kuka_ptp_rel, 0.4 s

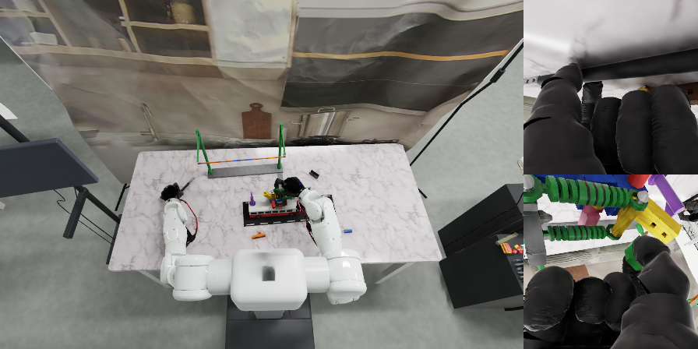R joints -91 -78 83 -111 -49 -10 36, 449 -47 212, -7 87 -49, -100 -5 6, 8, tips 11 -153 191, -3 -156 182, -12 -132 120, 20 -127 119, 24 -145 107. L joints 75 -62 -86 -51 52 4 9, 567 468 13, 60 -43 -68, 59 81 1, 9, tips -4 149 203, -2 159 188, -15 134 118, 3 130 110, 11 131 104. Camera -185 2 1382, 52 1 -85, -2 -100 -2

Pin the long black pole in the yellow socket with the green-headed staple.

R: GRIP(0.0)
L: PTP_REL {A1 2.73, A2 1.32, A3 -1.15, A4 -7.13, A5 -0.65, A6 2.46, A7 -3.95}
L: GRIP(0.0)
